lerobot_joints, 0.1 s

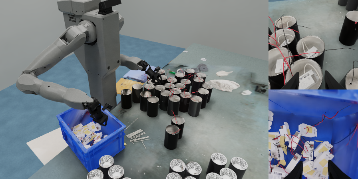R joints 29 -60 -10 115 11 -20 75, 356 -401 246, 3 31 -95, 99 -12 -1, 35. L joints -31 8 2 -125 4 29 5, 440 235 256, 90 -10 -43, -13 -99 -4, 35. Camera 1096 -1131 1212, -46 68 -56, 83 56 0
{"right_j1.pos": 29.3, "right_j2.pos": -60.4, "right_j3.pos": -10.5, "right_j4.pos": 114.9, "right_j5.pos": 11.0, "right_j6.pos": -19.6, "right_j7.pos": 75.1, "right_grip.pos": 38, "left_j1.pos": -30.9, "left_j2.pos": 8.1, "left_j3.pos": 2.1, "left_j4.pos": -125.0, "left_j5.pos": 3.5, "left_j6.pos": 29.4, "left_j7.pos": 5.3, "left_grip.pos": 39}

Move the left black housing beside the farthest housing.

{"right_j1.pos": 28.2, "right_j2.pos": -60.7, "right_j3.pos": -13.1, "right_j4.pos": 110.9, "right_j5.pos": 7.5, "right_j6.pos": -15.6, "right_j7.pos": 77.3, "right_grip.pos": 40, "left_j1.pos": -28.2, "left_j2.pos": 15.3, "left_j3.pos": 0.4, "left_j4.pos": -124.1, "left_j5.pos": 2.0, "left_j6.pos": 34.2, "left_j7.pos": 10.7, "left_grip.pos": 40}
